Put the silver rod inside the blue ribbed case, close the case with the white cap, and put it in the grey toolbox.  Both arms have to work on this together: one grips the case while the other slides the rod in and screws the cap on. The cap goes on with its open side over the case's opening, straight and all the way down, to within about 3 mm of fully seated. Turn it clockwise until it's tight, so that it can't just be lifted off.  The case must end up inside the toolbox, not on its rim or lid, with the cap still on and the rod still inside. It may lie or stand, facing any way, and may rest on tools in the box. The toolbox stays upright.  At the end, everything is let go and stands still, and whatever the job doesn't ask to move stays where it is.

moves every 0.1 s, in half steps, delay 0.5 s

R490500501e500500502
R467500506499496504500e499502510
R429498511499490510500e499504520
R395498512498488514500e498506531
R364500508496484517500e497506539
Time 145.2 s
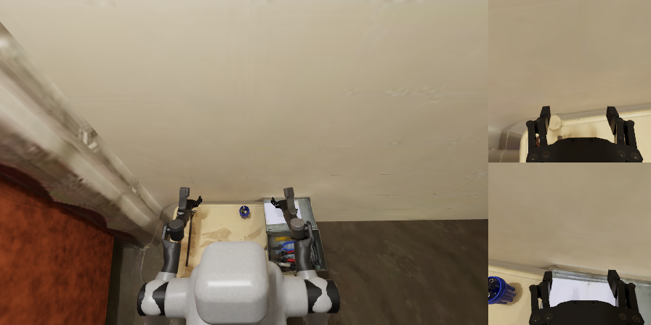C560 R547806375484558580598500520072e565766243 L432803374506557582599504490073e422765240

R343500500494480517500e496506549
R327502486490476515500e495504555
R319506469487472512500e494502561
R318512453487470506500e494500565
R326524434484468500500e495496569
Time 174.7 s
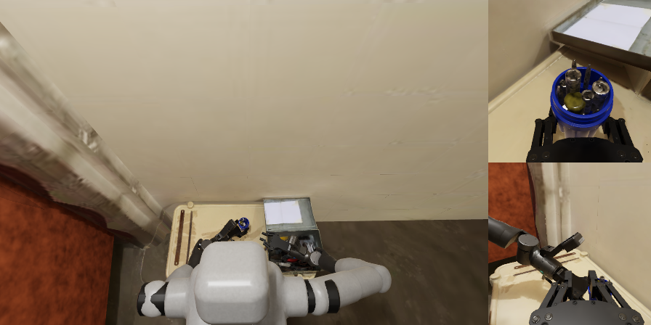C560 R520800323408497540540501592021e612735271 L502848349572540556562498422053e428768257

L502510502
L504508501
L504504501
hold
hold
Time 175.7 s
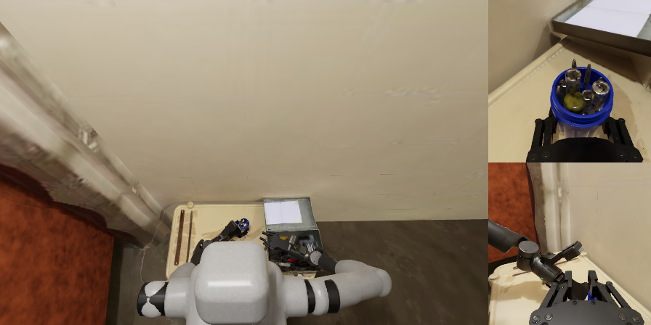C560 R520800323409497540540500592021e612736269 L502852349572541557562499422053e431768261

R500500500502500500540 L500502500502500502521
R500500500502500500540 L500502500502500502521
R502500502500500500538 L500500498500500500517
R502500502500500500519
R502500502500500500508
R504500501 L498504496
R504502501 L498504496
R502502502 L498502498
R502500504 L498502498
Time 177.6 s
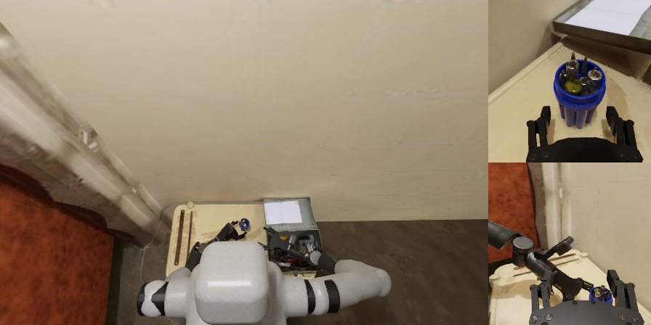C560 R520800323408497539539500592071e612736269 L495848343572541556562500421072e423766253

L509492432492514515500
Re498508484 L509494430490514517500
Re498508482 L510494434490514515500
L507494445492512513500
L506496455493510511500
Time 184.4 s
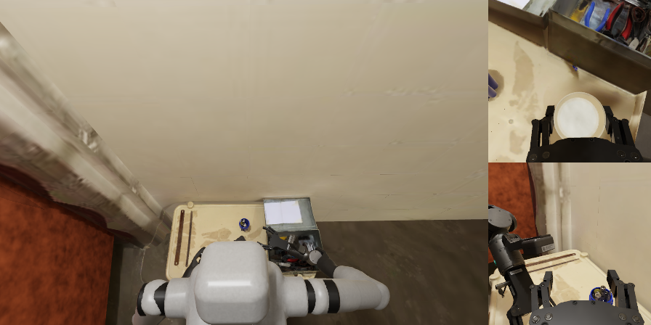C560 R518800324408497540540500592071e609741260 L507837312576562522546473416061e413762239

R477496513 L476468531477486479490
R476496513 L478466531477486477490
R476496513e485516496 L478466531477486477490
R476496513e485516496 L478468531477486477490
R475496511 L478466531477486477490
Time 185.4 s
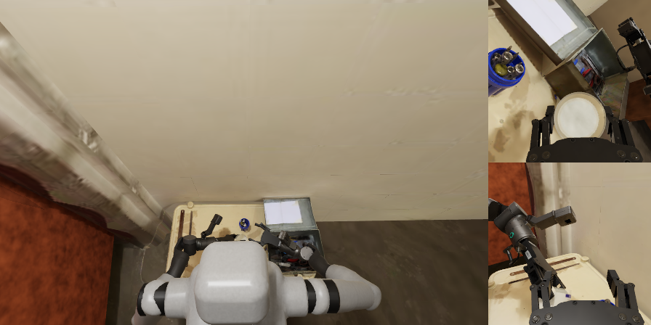C560 R508800328408497540540500592071e605746260 L498818324592535520540424449061e414763241

R485498508 L478464531477486477490
R487500508 L480466529479488477490
R489500506 L481472525481488480490
R492500503 L486478520486490486490
R496502502 L488482516488492487490
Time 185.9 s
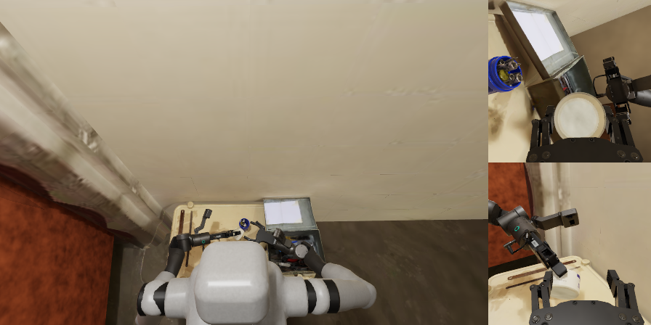C560 R503800330408497540540500592071e603748261 L492808332595518526525407474061e417764242

R496500502 L489486511489494489490
L491490511491494491490
L493488509493496491490e490498503
R498500502 L493490509491496491490e484496502
R496500502 L491492507491496495490
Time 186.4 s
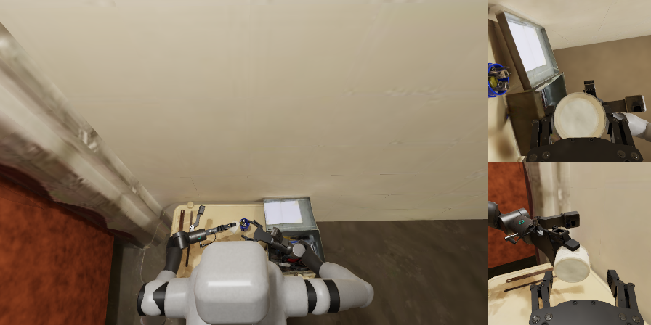C560 R501799331408496540540500592071e602749262 L489802336594508532512401488061e419765243

R496500502 L493490507493496493490
L495490505497498494490
Le484496502
Le484496502
hold
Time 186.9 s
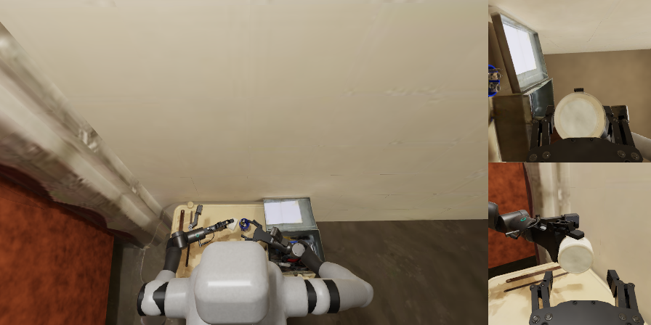C560 R500799332408497540540500592071e601749262 L487800339593504535506400497061e419765243

hold
hold
hold
R494500503
R486500504
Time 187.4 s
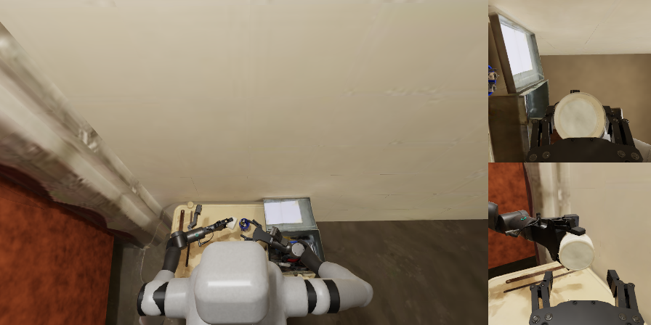C560 R500799332408496540540500592071e601750262 L487799339593502536503400499061e418765243

R471496508
R461494511
R473492508
R477494507
R477498509
R475496509
R481498509
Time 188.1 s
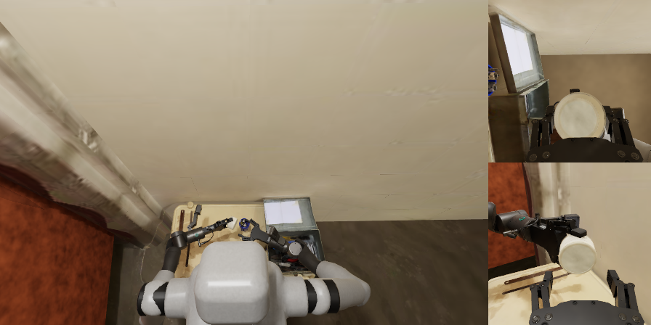C560 R494799333408497540540500592071e599751263 L487799339593502536503400499061e418765243

R485498508
R487500508
R487500506
R490500503
R492500503
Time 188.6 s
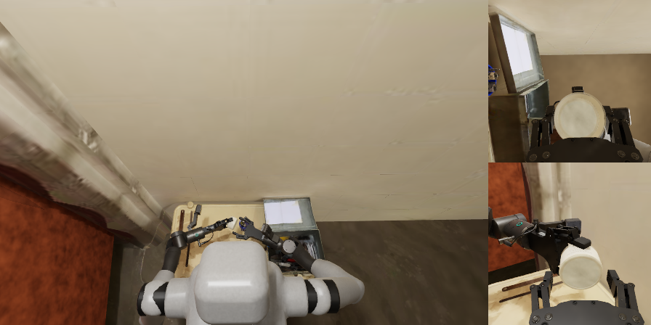C560 R489798335408497540540500592071e596754265 L487799339593502536503400499061e418765243

R493500505
R494498503
hold
hold
hold
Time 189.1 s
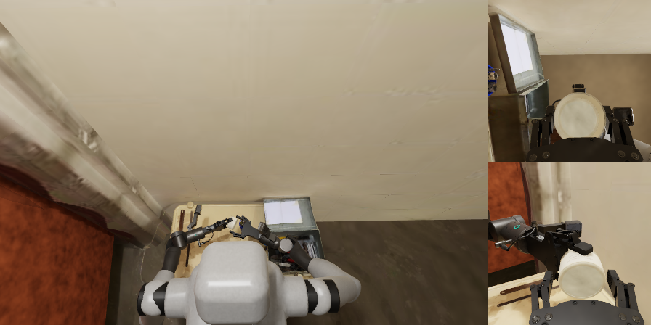C560 R486798337408497540540500592071e594755266 L487799339593502536503400499061e418765243

R500500500500502500460
R500500500500502500460
R500500498500500500460
R500500498500500500460
R500500498500500500460
hold
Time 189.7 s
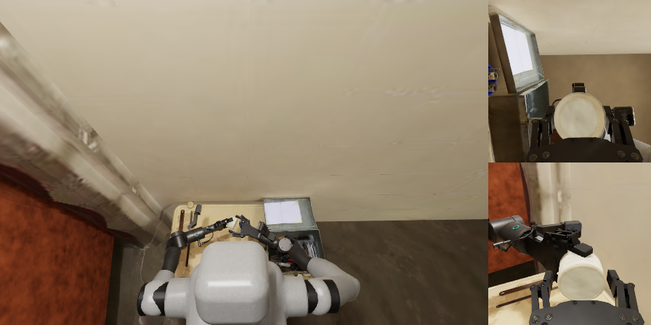C560 R485798337409497540540500591061e593755266 L487799339593502536503400499061e418765243

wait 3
L500500500500500500514
L500500500500500500513
L500500500500500500511
hold
hold
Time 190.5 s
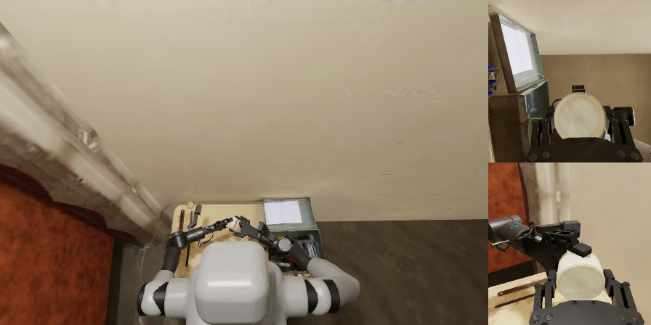C560 R485798337409497541541500591061e593755266 L487799339593502536503400499061e418765243

hold
hold
L492500497
L481500492
L455500482
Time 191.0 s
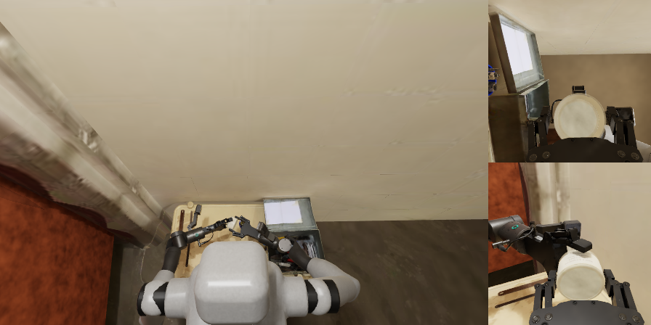C560 R485798337409497540540500591061e593755266 L487799339593502536503400499072e417764243

L438500474e441474483
L442514473509498509500e438470486
L456530471518500518500
R502498500498502498490 L487536479523500521500
R506498499496502499490 L507540493525498523500
R511496494491506495490 L519538493527500523500
R515498494487512492490 L520536495527500523500
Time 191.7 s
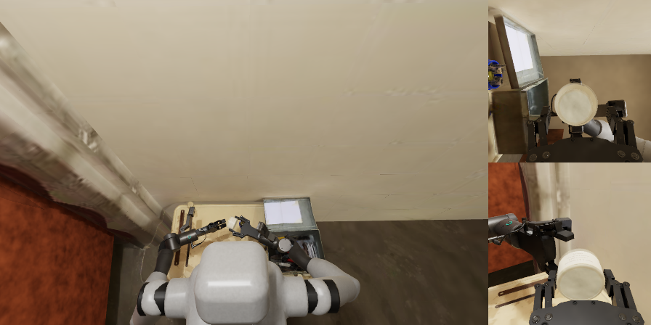C560 R485798337409497540541500591061e594755266 L475799336593503538505400495072e411761241

R517492492485514492490 L520538495527498523500
R519490489483514490490 L520540495527498523500
R523488489482516488490 L522540495527498523500
R523488489482516488490 L520538495527498523500
R521488487483516490490 L522538495527498521500
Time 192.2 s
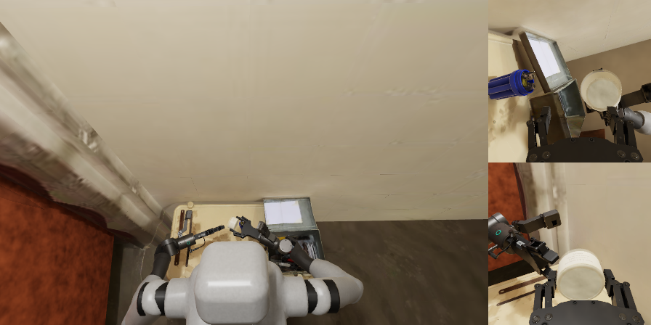C560 R488798336411505546546505588061e598751263 L476809335590514541528410468072e407759239

R521488489483516490490 L520540495527498521500
R521488489481516490490 L520540495527498523500
R521488491482516488490 L520540495527498523500
R521488489482516488490 L522540495527498523500
R521488489483516490490 L520540495527498523500
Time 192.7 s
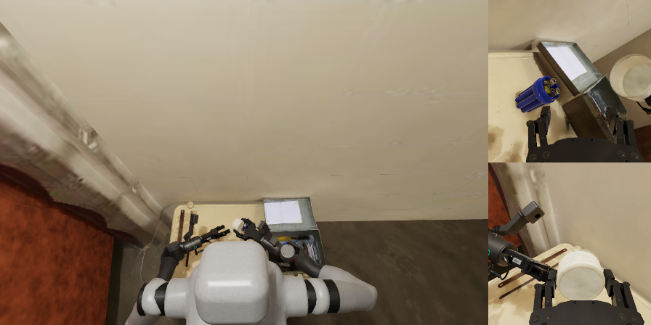C560 R494797335420521556559513580061e605746258 L479818335586520548546427449072e410760238

R521488489483516490490 L520538497527498521500
R521490491482516488490 L520540499527498523500
R521488491482516488490 L520542501527498523500
R519488491485514490490 L519538504525498519500
R511490494489508495490 L514526502514500512500
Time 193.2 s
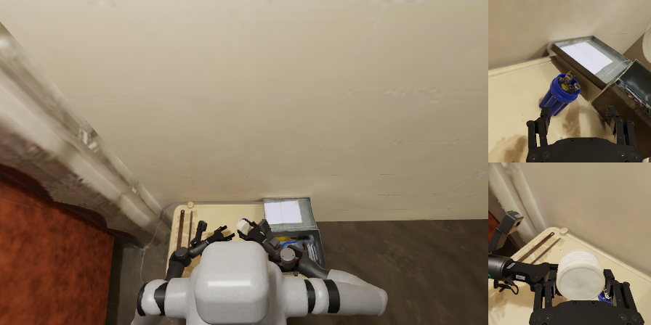C560 R500795332432540562572519567061e610740255 L483828335579524556560455434072e415762238

R508492497494506497490 L513520504511500509500
R510496499495506495490 L509520507513500508500
R506496497496506497490 L511520505509500509500
R504496499496504499490 L506516503507498507500
R504496499496504499490 L508512503509500505500
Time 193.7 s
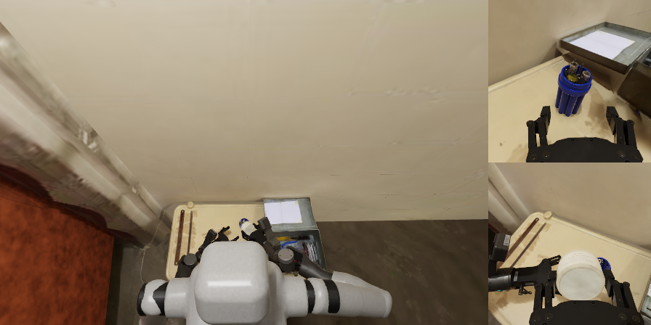C560 R505794330445556562582521554061e612738253 L487838336574525563567484428072e421765240

R504498501 L506512501505500505500
R502498500498502498490 L506510503505500505500
R504498498496502499490 L508512501507500505500
R502496500498504498490 L508510501504500503500
R502498502 L504506501
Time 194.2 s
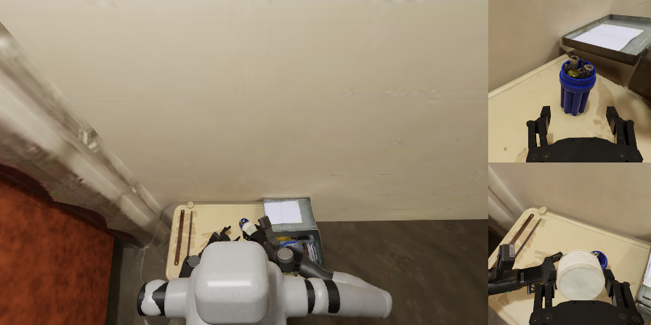C560 R507793329449560562584521549061e612738253 L488842337571524566569495427072e424766243

hold
hold
L504500498
L504500498
L504500498
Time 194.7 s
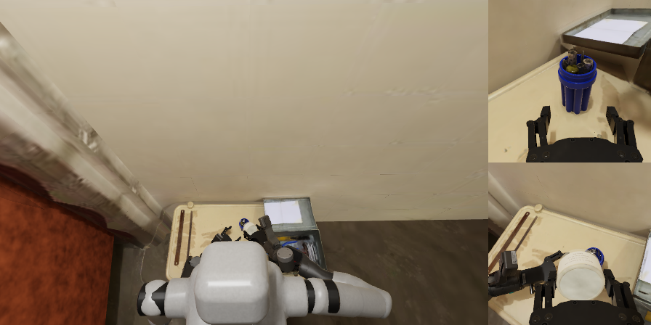C560 R507793329451562562586520547061e612738253 L489844338570524567569500428072e426767245

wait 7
L507502505
L514504512
L526508527
L533510536
L524504527
L519504524
L519508522
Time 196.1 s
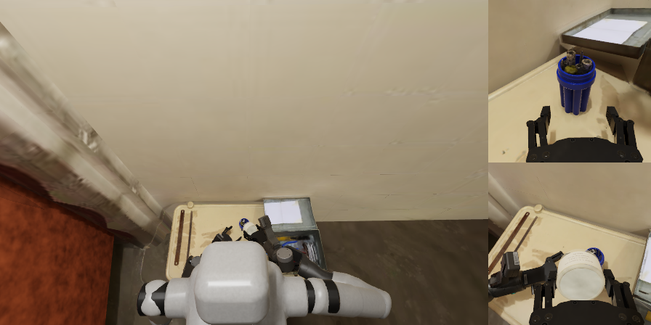C560 R507793329451562562586520547061e611738253 L491845338571524567569499427072e427767247

L521504523
L510504515
L507504511
L509504511
L512502513
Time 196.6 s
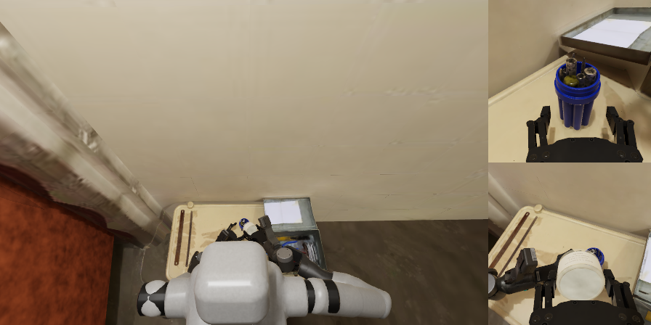C560 R507793329451562562586520547061e611738253 L498847345571524567569499427072e432768254

L510502513e501498524
L507502511e497498523
L505504509
L501506510
L501502508
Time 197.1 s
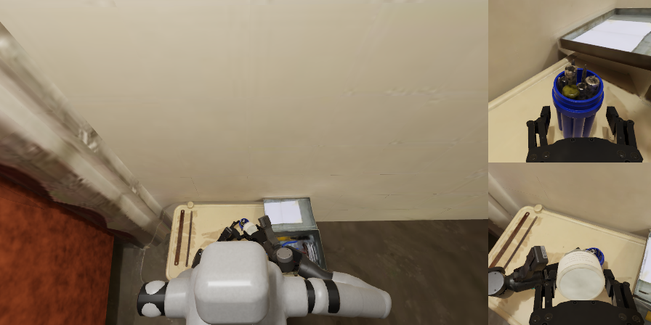C560 R507793329451562562586520547061e611738253 L501848347571524567569499427072e435768258

L501498506
hold
hold
hold
hold
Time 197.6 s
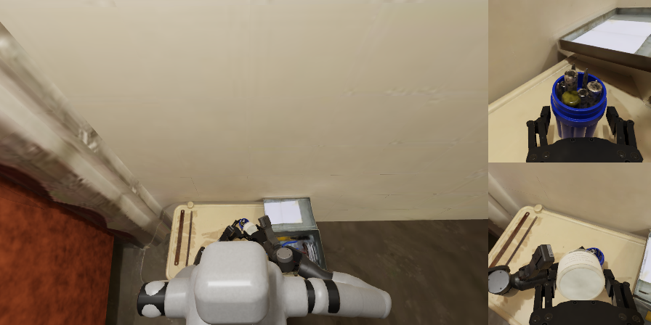C560 R507793329451562562586520547061e611738253 L503848349571524566569500427072e436768262

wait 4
L500500500500500500460
L500500500500500500460
L500500500500500500460
L500500500500500500460
L500500500500500500460
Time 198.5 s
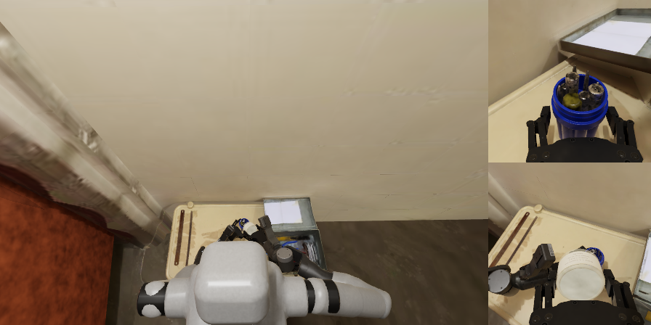C560 R507793329451562562586520547061e611738253 L502848350571524567569500427072e437768263

L500500500500500500460
hold
hold
R498502502 L500486500
R497502504 L500474500
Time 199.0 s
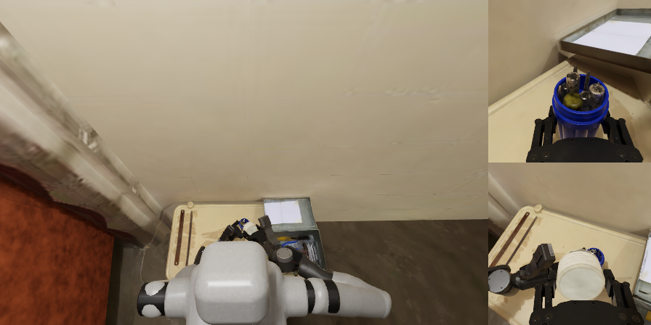C560 R507793329451562562586520547061e611738253 L502848350571524567569500427054e436768262

R495508509498500502490 L494456501513496506490
R494512513498502502490 L486446504524494511490
R490516517498504502490 L486450502528494514490
R486520520497504504490 L484460504528492516490
R485522522 L484464504528490514490
R485522522498502502490 L484464504530490516490
R486520520 L484466504530492516490
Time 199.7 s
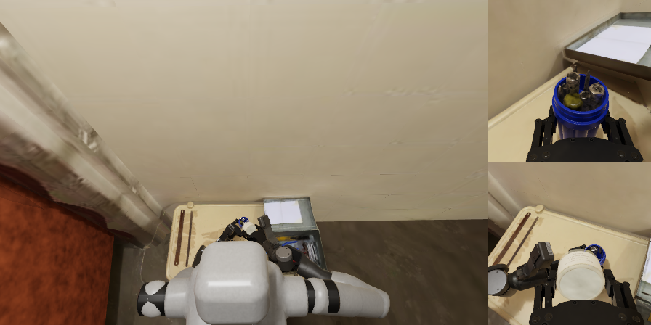C560 R506794330451561562586522547061e610740253 L501841351567522570570509430054e432768256

R488518516498502500490 L484464504528492516490e488498498
R490514513 L483464506528492516490
R491512511 L486464504530492516490
R493512511 L487468506528492514490
R495510509 L488476504524492513490
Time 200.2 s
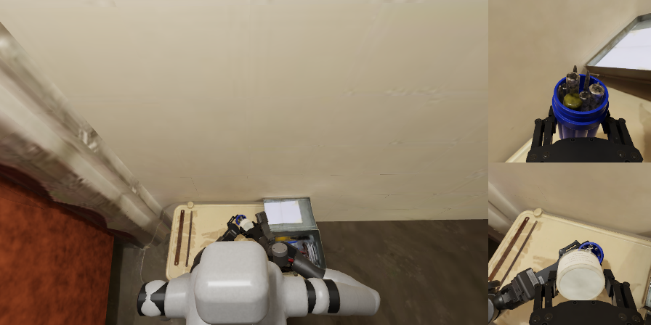C560 R502799336451561562586525544061e605746255 L495831354557511582572541444054e429768251

R497506504 L490482503517494510490
R499504504 L495484505513496508490
R496504502 L495484505513496508490
R498504502 L495484505513498506490
R498504502 L494488503511498507490
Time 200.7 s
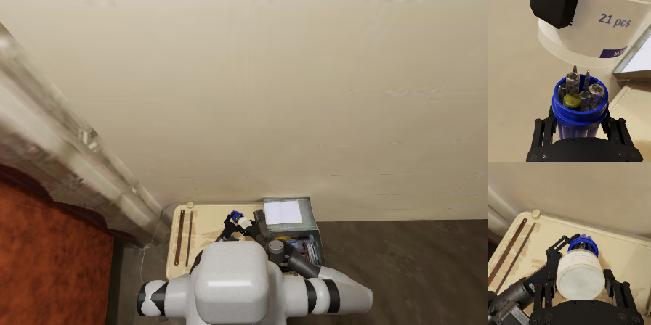C560 R500802338451562562587525543061e602749256 L491823355550497587568563463054e427768250

R498504502 L494490503509498505490
R498504502 L496492502506498503490
L494490503509498505490
L496494501506498503490
hold
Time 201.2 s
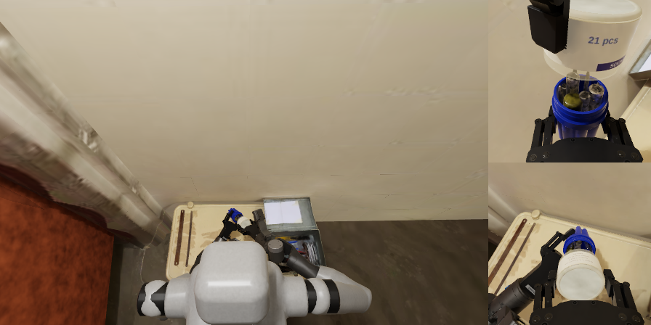C560 R500802339451562562587525543061e601750257 L489819356547491588565571472054e427768251

hold
hold
hold
hold
hold
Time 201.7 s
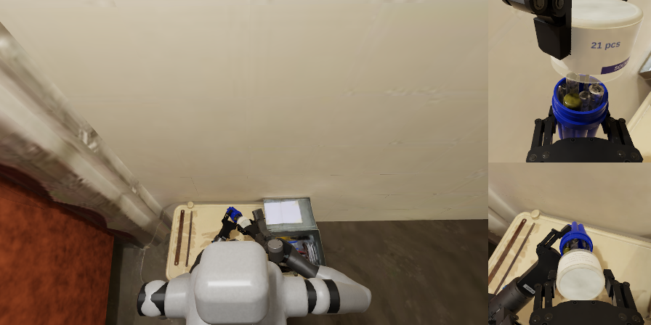C560 R500803339451562562587525543061e601750257 L488818356546489588564573476054e427768252

R496502502
R495502505
R493506509
R489510511
R488512514
R488512514
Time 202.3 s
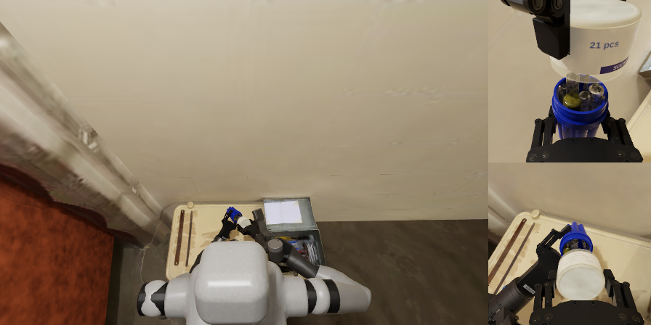C560 R499803339451562562587525543061e600751258 L488818356546488588564573476054e428768252

R490512513
R489512511
R489512511
R489510509
R491510509
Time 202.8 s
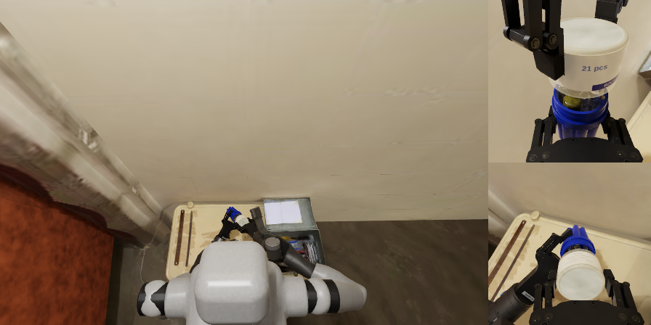C560 R497805342451562562587525543061e597753259 L488818356546488588564573476054e428768252

R491510509
R493506507
R493506505
R493508507
R493506505
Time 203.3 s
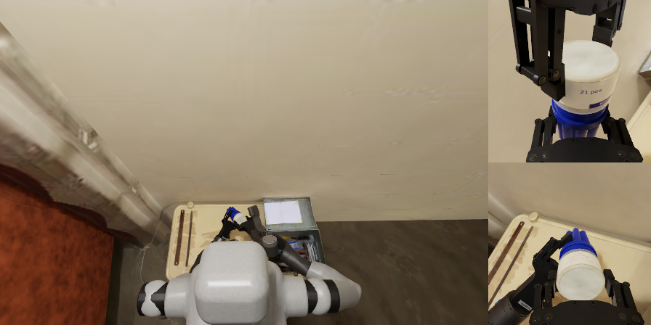C560 R494808345451562562587525543061e594755261 L488818356546488588564573476054e428768252

R494504503
R496504502
R496502502 L504498499
L506498499
L506496497
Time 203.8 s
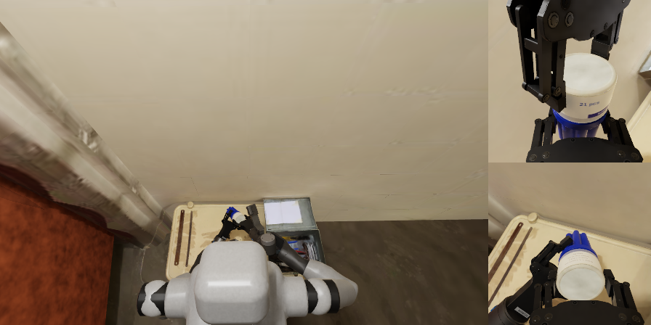C560 R493810347451562562587525543061e592756263 L488818356546488588564574477054e428768252

L506496497
L506496497
L506496497
L506496497
L506496497
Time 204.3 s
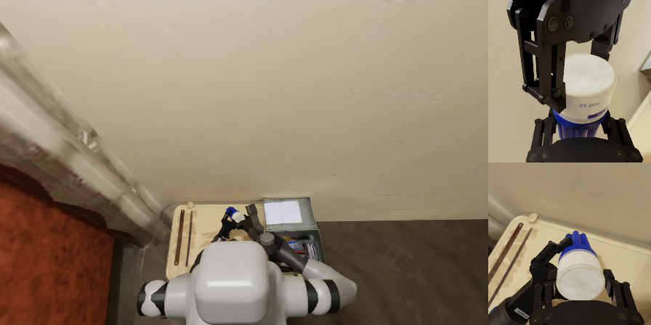C560 R492810347451562562587525543061e591757262 L488818357545489588563574477054e428768252

L506496497
L506496497
L506498497
L506498497
L506498497
R500502500493510511490 L506498497
R500502500484518520490 L506498497
R500502498481522523490 L506498497
R502500500481524523490 L506496497
R500500500481524525490 L506496497
R500500500481524525490 L506496497
R500502498481524523490 L506498497
R500502498481524523490 L506498497
R500502498481524525490 L506498497
R500502498481524525490 L506498497
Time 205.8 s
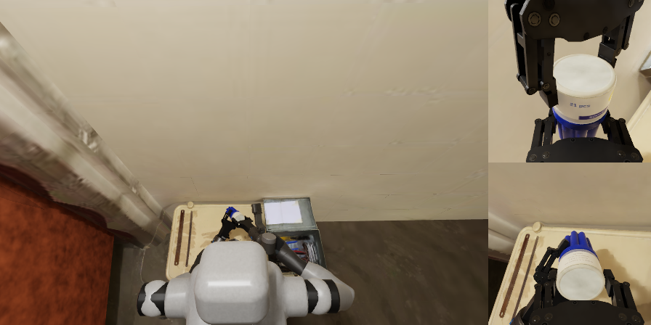C560 R492810347451561561585550519061e588759257 L488818357545489588564574477054e427768252

R500502498481524523490 L506498497
R500500498481522523490 L506498497
R498500498483522524490 L506498497
R498500498483524524490 L506498497
R498500498481524523490 L508498497
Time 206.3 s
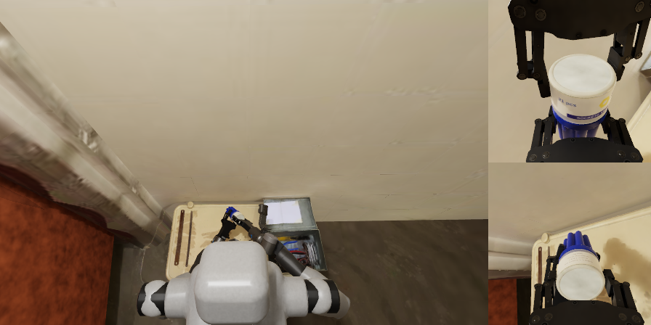C560 R493810347451561562575566494061e584761251 L488818357545489588564574477054e427768252

R498500498481524523490 L508498497
R498500498481524525490 L506498497
R498500498481522525490 L508498497
R498500498481522525490 L508498497
R498498498481524525490 L508498497
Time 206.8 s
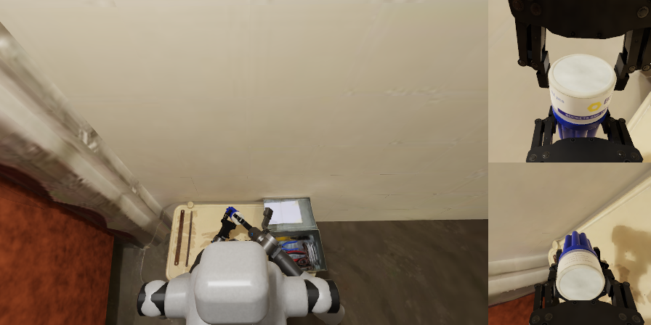C560 R493810347451562562554577465061e577763245 L488818357545489588564574477054e427768252

R498498498481524525490 L508498497
R498500498481522525490 L506498497
R498500498481522525490 L506498497
R498498498481524525490 L506498497
R496498499481524525490 L506498497
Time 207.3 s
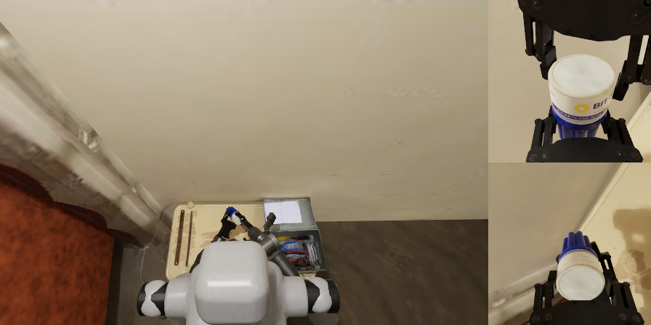C560 R493811347451562562530578445061e571764240 L488818357545489588564574477054e427768252

R498498500481524525490 L504498498
R500496500490514513490
R502494498497504504490
R504492498e519498504
R503492496e523498505
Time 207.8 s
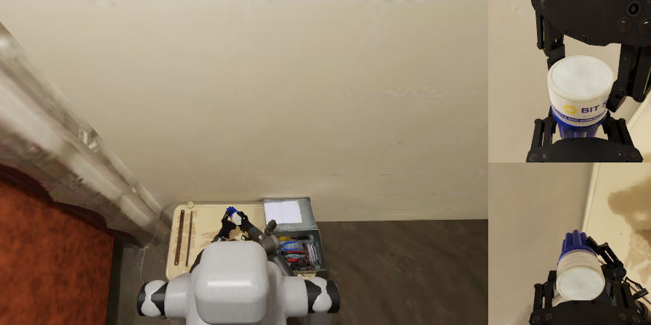C560 R492811347451562561501571429061e564764236 L488818357546489588564574477054e427768252

R500494498 L496502501
R498496500 L494504503
R498496500 L494504503
R498496500 L494504503
R498496500 L494504503
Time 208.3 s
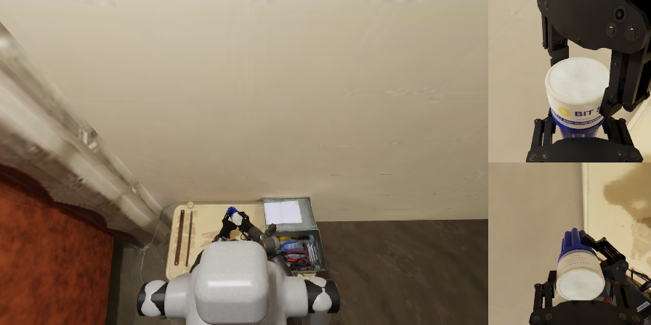C560 R493810346451562561492567426061e563764234 L489817356547488588564573476054e428768252

R498496500 L494502503
R498496500 L494502503
R498496500 L494504503
R498496500 L494504503
R498496500 L494502503
L494504503
L494504503
L494504503
L494504501
L494504501498498502519
L494506503498498502519
L494506501498500502516
R504504501 L494506501
R504504501 L494504501
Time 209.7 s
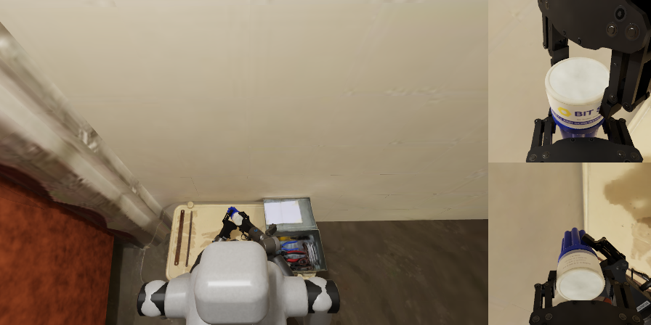C560 R493810346451562561492567426061e564764234 L489817356546487588564573477055e428768252

R502504502 L494504501
R502502500 L494504501
L489506493
L486506484
L477508463
